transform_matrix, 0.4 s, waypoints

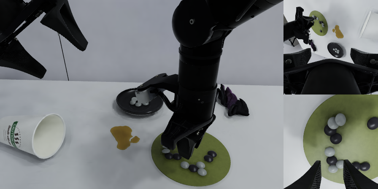R 302 -100 51, 0 -2 -100, 79 -62 1, 27. L 351 124 203, 20 -59 -78, 21 81 -55, 100. Camera 10 -10 337, 86 -1 -52, 0 -100 1
right matrix: 0.618 0.786 -0.002 0.302 0.786 -0.618 -0.020 -0.100 -0.017 0.010 -1.000 0.051; gripper: 0.027
left matrix: -0.957 0.211 0.200 0.351 0.054 0.805 -0.590 0.124 -0.286 -0.554 -0.782 0.203; gripper: 0.100

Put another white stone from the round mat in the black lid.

right matrix: 0.621 0.784 -0.011 0.300 0.784 -0.621 -0.021 -0.099 -0.023 0.005 -1.000 0.014; gripper: 0.028
left matrix: -0.956 0.212 0.201 0.351 0.054 0.805 -0.591 0.124 -0.287 -0.554 -0.781 0.203
